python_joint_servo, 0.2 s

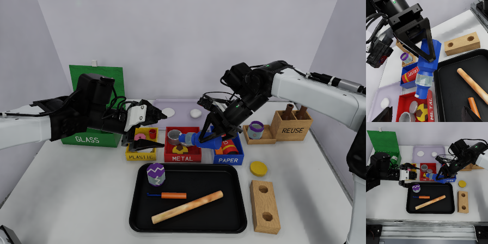R joints 35 112 104 -66 -43 8, 283 -60 217, -21 68 -70, -47 56 68, 44. L joints -39 82 64 -12 36 50, 264 65 267, 18 -89 -42, -88 5 -48, 74. Camera -169 5 677, 75 0 -66, 1 -100 1
right.servo_j([0.606, 1.949, 1.822, -1.148, -0.747, 0.133])
right.gripper.move(0.044)
left.servo_j([-0.689, 1.431, 1.111, -0.208, 0.624, 0.870])
left.gripper.move(0.074)

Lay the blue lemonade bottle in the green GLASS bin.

right.servo_j([0.652, 1.888, 1.793, -1.109, -0.875, 0.175])
right.gripper.move(0.000)
left.servo_j([-0.757, 1.511, 1.080, 0.063, 0.704, 0.941])
